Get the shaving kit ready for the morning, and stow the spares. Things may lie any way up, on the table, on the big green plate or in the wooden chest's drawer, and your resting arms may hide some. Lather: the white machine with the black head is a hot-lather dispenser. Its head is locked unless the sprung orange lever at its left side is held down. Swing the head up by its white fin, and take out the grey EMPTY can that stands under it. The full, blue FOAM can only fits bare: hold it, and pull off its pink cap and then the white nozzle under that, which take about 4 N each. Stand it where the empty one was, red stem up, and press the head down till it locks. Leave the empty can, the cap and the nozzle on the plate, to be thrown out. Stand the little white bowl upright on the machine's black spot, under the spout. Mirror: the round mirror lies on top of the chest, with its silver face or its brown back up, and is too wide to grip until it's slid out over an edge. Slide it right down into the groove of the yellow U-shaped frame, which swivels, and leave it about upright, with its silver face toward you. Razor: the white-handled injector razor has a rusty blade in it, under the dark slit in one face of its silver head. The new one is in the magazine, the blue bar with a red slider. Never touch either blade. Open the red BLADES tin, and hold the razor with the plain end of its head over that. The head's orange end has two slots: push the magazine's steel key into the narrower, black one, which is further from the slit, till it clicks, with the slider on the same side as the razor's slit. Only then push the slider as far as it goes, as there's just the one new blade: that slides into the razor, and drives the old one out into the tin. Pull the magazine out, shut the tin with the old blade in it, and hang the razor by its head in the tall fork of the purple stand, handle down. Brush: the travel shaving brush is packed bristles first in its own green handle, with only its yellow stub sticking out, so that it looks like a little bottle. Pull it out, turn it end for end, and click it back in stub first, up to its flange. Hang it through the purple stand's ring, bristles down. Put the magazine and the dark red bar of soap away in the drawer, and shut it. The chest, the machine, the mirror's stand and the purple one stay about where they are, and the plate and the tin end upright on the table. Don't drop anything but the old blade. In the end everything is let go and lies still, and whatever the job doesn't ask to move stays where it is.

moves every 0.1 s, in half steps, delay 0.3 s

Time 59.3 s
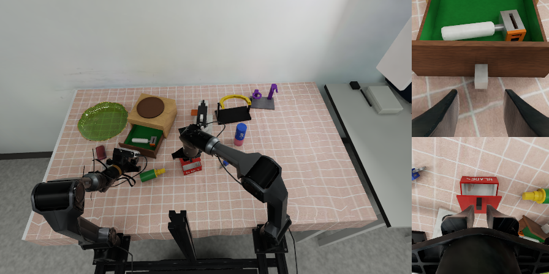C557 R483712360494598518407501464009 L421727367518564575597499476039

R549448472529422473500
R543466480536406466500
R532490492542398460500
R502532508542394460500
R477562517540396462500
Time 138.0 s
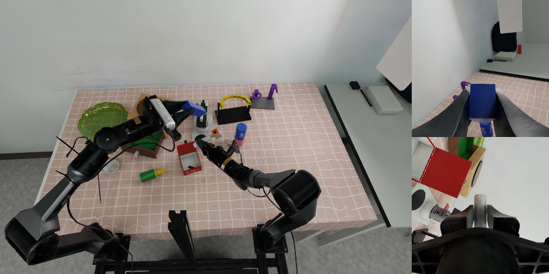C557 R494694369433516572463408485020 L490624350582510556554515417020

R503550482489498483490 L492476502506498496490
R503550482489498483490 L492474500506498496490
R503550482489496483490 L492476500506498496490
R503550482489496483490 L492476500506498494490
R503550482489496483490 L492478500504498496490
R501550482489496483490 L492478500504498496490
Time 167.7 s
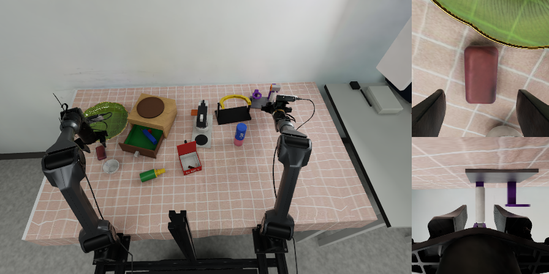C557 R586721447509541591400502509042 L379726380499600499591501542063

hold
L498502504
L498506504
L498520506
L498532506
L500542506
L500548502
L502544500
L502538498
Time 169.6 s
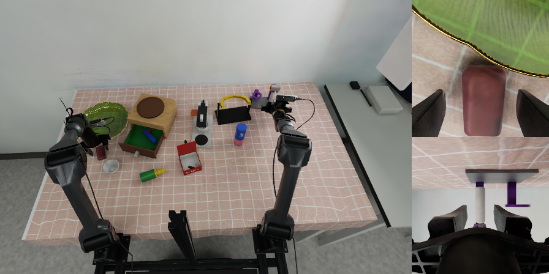C557 R586721447509542590400502509042 L378736382498600501591502542057

L504506494498502498489
L502506494498502500489
L504506494
L504506494
L502506494
L502504494
L502494494
L502484494
L506464494
L506446496
L512434499502504500490
L520434501504508502490
L530438503506512502490
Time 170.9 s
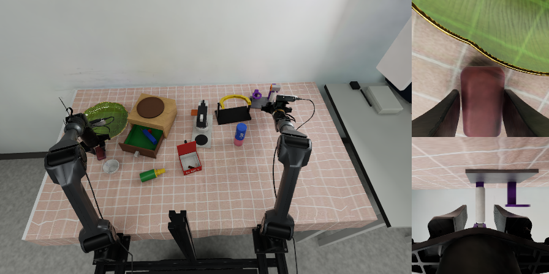C557 R586721447509542590400502509042 L378735382498600500591502542038

L538440506506514502490
L548430506508518504490
L556420507512520505490
L570408505514526507490
L580402506516530507490
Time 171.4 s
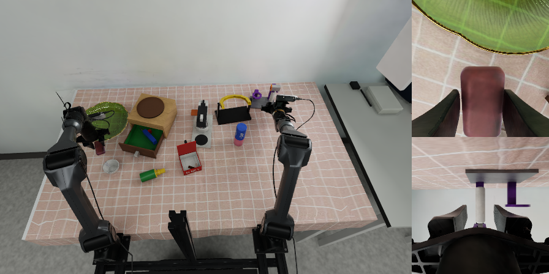C557 R586721447509542590400502509042 L382724383497600504592502538037

L596426513514536507490
L605448523512538507490
L610488539508540506490
L610516549506540506490
L594534547504534504490
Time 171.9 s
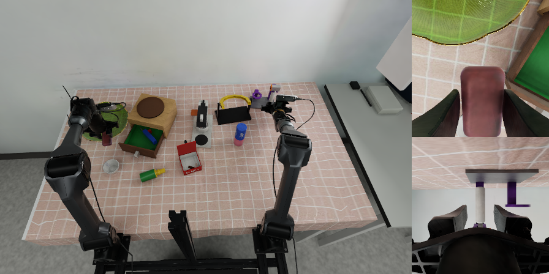C557 R586721447509542590400502509042 L397708386494599514598503521037

L580542542502528504490
L555530529502520502490
L535516520502514502490
L519504511502508502490
L510498508502506502490
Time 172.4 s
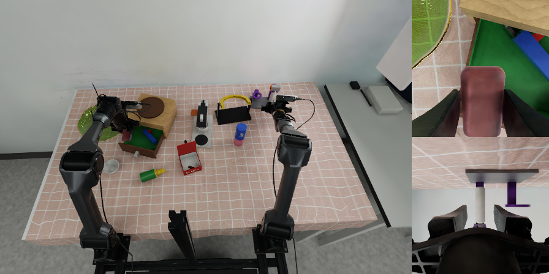C557 R586721447509542590400502509042 L416713393495598517600505499037

L506496504
L506496504
L506498504
L506498502
L506498502
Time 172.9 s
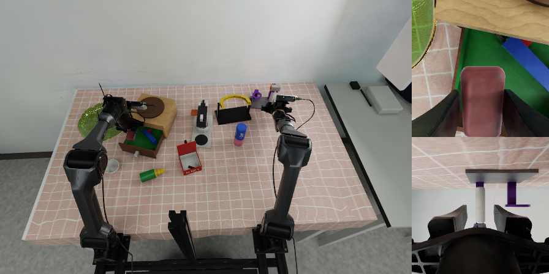C557 R586721447509542590400502509042 L419715395495598518600506495037

L506498502
L506498502
L506498502
L506498502
L504498502
L504498502
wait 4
R494488498500500498500 L500504502
R488478497500498496500 L500508504502500498490
R470446491501494486460 L502524506506500498490
R453420484501490480460 L502542506506500498490
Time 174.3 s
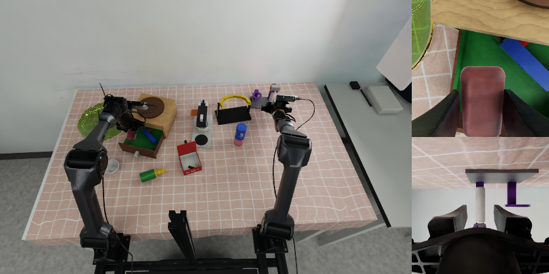C557 R586721447509542590400502509042 L419714395495598518600506494037

R429392469501484472472 L502556504506500500490
R416376460502480466492 L502560504
R395392445490472457500 L502562502
R377414436480466451500 L500560500
R355462427464456448500 L500550496
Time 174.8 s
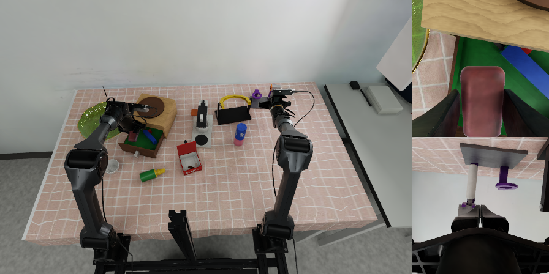C557 R579706443509540591401514503000 L420720397495597523600507493037

R393494445468464462500 L500532496
R381520436460454460500 L500526496
R364522415456440460500 L500518496
R339516394452424454500 L498518494
R328502374458412458500 L498514492
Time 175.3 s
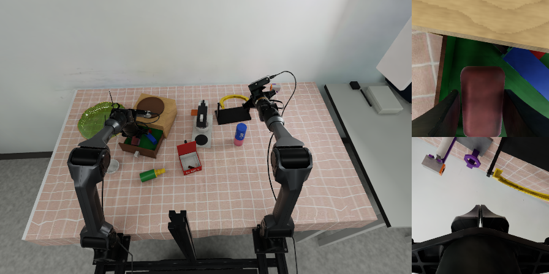C557 R553693431498552585413541473000 L420729397495597524599507493037

R334496362462408462500 L498510492
R345502360469402468500 L498508494500498498515
R352510365475400475500 L498508494500498498515
R359530387483402481500 L498500492498498498511
R364546405489408487500 L499490488
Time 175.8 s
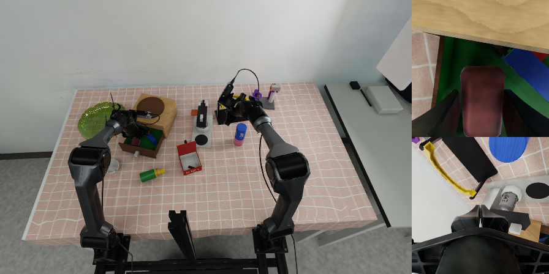C557 R521695406476578558457545422000 L420731397495597524599507493039

R387550432492424494500 L499470484
R406556449494438498500 L499450478
R431554469494458500500 L499446478
R443552479496470500500 L501452480
R459550486496484500500 L501470486
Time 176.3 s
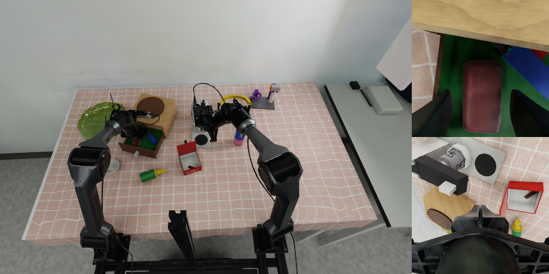C557 R495700384457586528518539410000 L420729397495597524599507493052

R469550488498492498500 L501484488
R485542477496498494500 L500492490
R500536464494500490500 L500494490
R510532452493502486500 L500494492
R517526447493502484500 L500494492
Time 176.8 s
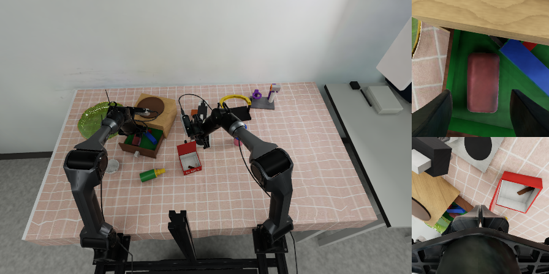C557 R485708379453586519534537414000 L420723395495597524600507493052

R519528447493502482500 L500494492
R518532449493502480500 L500494492
R518542453491502480500 L500494492
R516548457491502478500 L500494494
R514556463491502478500 L500498496
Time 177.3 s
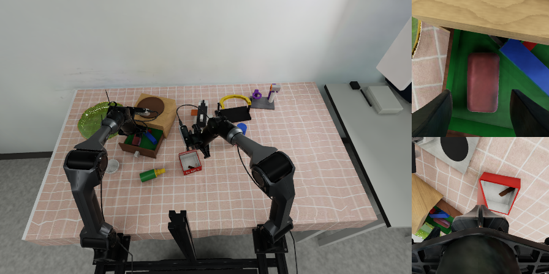C557 R488714369462591515538530412000 L420723395495597524600507493052

R514560469491502478500
R511568477491502478500
R509574482491502480500
R508564490493502484500
R506552496495502488500
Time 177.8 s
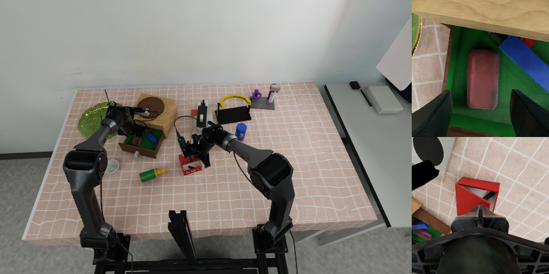C557 R490721361474596511541521411000 L420722394495597524600507493052

R504534500496502492500
R502524500498502496500
R502516500
R502514502
R502502500
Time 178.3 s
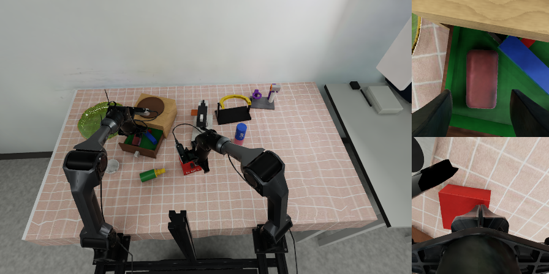C557 R491729359482598508542515411000 L420722394495597524600506493052

R502490500
R506464498
R508440498
R508438498
R510448500
R510472500
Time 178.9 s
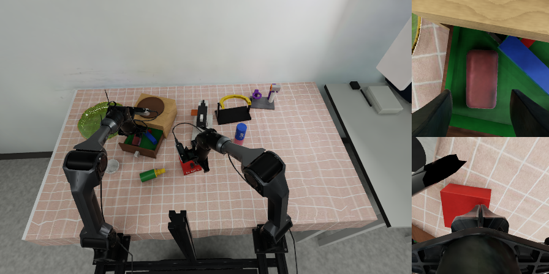C557 R491726359482598508542515411000 L420722394495597524600506493052

R508488502
R506498504
R506500504
R506500506
R506500506
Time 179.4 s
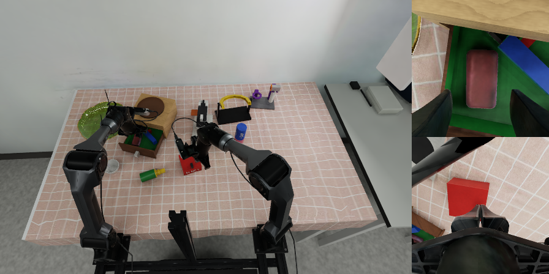C557 R491718358482598507543514411000 L420722394495597524600506493052

R506500504
R506500506
R506500506
R506500504
R506500504
R506500504
R506500504
R506500504
R504500504
R502500504
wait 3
L500492496500496498500
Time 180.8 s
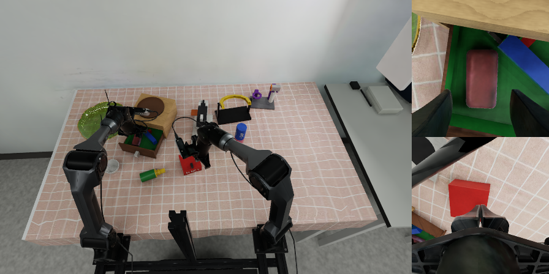C557 R491718359482598508542515410000 L420722394496597524600506493052

L498484494500492496500
L495462482501478484460
L491444472501466474460
L484440455502444458463
L483446443501428448482
L481472439501412438500
L479494439501404434500
L478522453505408440500
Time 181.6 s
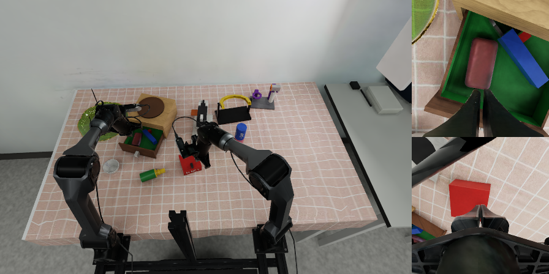C557 R492718359482598508542515410000 L418713389506597525598491515001

L478540467507414448500
L479554483506432464500
L480558491505448476500
L488556507505466486500
L493552520504478494500
